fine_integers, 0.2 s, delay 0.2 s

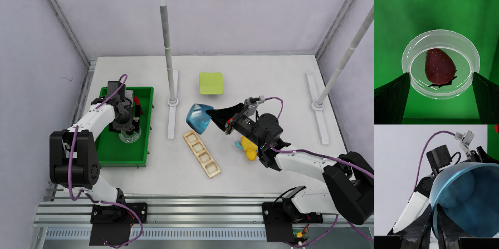R 276 -26 244, 67 74 5, -3 10 -99, 4. L 317 298 58, 35 0 -94, -1 -100 0, 68. Camera -171 20 941, 50 4 -87, 1 -100 -4
27563,-2566,24399,-14091,6150,-5069,433,31701,29759,5842,-30898,98,-5566,6801

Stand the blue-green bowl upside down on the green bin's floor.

27554,-2553,24240,-14162,6153,-5065,12,31950,29272,3935,-30917,233,-5538,5740
